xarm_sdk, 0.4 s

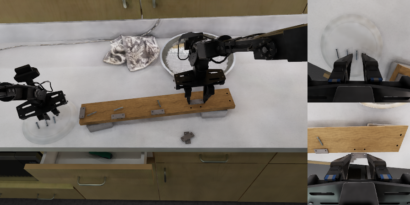R 457 -185 103, -1 1 -100, -3 -100 -1, 45. L 524 328 39, 33 11 -94, 31 -95 0, 25. Camera -6 -18 715, 61 -3 -79, -13 -99 -6
right.set_servo_cartesian([457.4, -184.5, 102.7, -179.6, 0.6, -1.5])
right.set_gripper_position(591)
left.set_servo_cartesian([524.4, 327.6, 38.7, -179.9, -20.3, 18.1])
left.set_gripper_position(321)

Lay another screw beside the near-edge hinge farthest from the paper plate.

right.set_servo_cartesian([456.1, -185.8, 90.0, -179.6, 0.5, -1.6])
right.set_gripper_position(452)
left.set_servo_cartesian([524.3, 327.6, 30.7, -179.9, -20.3, 18.1])
left.set_gripper_position(226)
